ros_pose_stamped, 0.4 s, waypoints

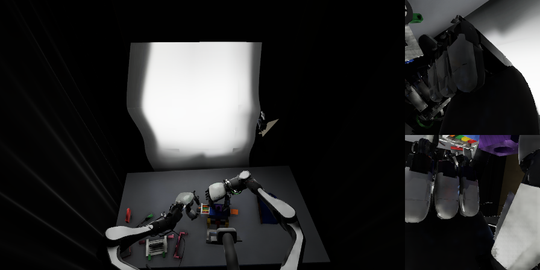R 418 -36 130, -63 8 -77, -11 -99 -1, 33, tips 30 105 76, 33 45 81, 25 75 10, 40 75 -2, 55 74 -17. L 431 82 99, -11 -89 -43, 99 -12 0, 50, tips 33 -112 72, 34 -35 75, 16 -73 11, 31 -72 -4, 44 -72 -18. Camera -56 55 1193, 70 -2 -71, -4 -100 -2
right_pose: {position: {x: 0.4183, y: -0.0363, z: 0.1298}, orientation: {x: -0.940, y: 0.052, z: 0.336, w: 0.021}}
right_gripper: {position: 0.0334}
right_thumb: {thumb_x: 0.0301, thumb_y: 0.1052, thumb_z: 0.0755}
right_index: {index_x: 0.0328, index_y: 0.0448, index_z: 0.0809}
right_middle: {middle_x: 0.0248, middle_y: 0.0748, middle_z: 0.0099}
right_ring: {ring_x: 0.0401, ring_y: 0.0747, ring_z: -0.0016}
right_little: {little_x: 0.0551, little_y: 0.0742, little_z: -0.0175}
left_pose: {position: {x: 0.4306, y: 0.0822, z: 0.0986}, orientation: {x: 0.632, y: 0.563, z: -0.399, w: 0.352}}
left_gripper: {position: 0.0503}
left_thumb: {thumb_x: 0.0330, thumb_y: -0.1119, thumb_z: 0.0717}
left_index: {index_x: 0.0341, index_y: -0.0352, index_z: 0.0748}
left_middle: {middle_x: 0.0162, middle_y: -0.0727, middle_z: 0.0109}
left_ring: {ring_x: 0.0305, ring_y: -0.0724, ring_z: -0.0035}
left_little: {little_x: 0.0439, little_y: -0.0719, little_z: -0.0178}

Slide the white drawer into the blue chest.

right_gripper: {position: 0.0000}
right_thumb: {thumb_x: 0.0303, thumb_y: 0.1052, thumb_z: 0.0754}
right_index: {index_x: 0.0328, index_y: 0.0449, index_z: 0.0809}
left_pose: {position: {x: 0.4308, y: 0.0753, z: 0.0896}, orientation: {x: 0.633, y: 0.562, z: -0.399, w: 0.352}}
left_gripper: {position: 0.0293}
left_thumb: {thumb_x: 0.0344, thumb_y: -0.1032, thumb_z: 0.0702}
left_index: {index_x: 0.0346, index_y: -0.0427, index_z: 0.0727}
